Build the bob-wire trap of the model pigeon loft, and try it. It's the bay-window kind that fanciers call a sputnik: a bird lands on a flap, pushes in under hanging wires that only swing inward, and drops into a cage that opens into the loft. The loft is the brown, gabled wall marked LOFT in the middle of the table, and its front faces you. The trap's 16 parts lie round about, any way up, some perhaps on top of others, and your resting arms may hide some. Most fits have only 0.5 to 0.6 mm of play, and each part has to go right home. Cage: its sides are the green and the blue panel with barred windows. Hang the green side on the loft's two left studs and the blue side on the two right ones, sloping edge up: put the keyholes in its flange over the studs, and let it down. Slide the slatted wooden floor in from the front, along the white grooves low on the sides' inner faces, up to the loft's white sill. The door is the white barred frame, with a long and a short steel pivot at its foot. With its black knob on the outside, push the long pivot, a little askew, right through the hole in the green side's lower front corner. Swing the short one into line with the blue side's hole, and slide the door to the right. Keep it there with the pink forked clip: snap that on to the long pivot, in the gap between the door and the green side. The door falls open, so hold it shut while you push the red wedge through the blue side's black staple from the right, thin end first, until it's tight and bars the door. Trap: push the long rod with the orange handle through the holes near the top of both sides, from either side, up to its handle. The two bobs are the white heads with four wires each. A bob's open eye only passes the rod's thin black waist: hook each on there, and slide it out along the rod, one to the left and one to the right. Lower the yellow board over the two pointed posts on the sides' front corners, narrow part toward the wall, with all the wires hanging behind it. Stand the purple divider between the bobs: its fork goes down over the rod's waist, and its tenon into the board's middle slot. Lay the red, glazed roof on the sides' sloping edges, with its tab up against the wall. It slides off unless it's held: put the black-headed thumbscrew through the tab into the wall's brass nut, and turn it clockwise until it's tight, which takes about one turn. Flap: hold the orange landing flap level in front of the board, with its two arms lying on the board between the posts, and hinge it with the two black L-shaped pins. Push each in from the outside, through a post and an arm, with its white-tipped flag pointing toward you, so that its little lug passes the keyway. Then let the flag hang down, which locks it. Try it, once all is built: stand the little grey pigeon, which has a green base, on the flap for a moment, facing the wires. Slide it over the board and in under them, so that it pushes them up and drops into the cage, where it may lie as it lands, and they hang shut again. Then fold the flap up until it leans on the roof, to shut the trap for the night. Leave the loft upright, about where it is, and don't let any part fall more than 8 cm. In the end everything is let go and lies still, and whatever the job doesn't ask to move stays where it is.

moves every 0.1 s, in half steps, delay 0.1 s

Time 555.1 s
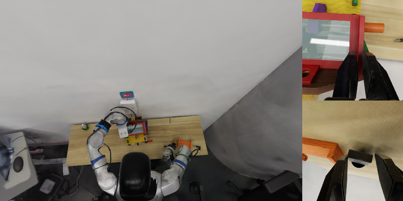C564 R544796305536578552407524528031e546722281 L461744319502600493401501484006e436694290

R500502496505504513500
R499502497505504513500e526502479
R498502499505502513500e527502478
R491500504506498514500
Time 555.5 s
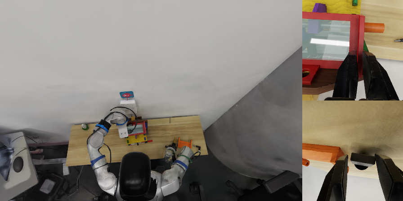C564 R545797304533579552407518531031e548722280 L461744319502600493401501484006e436694290

R495498506506500514500
R495500502505500513500
R496502500504502515500
R499502497505502513500
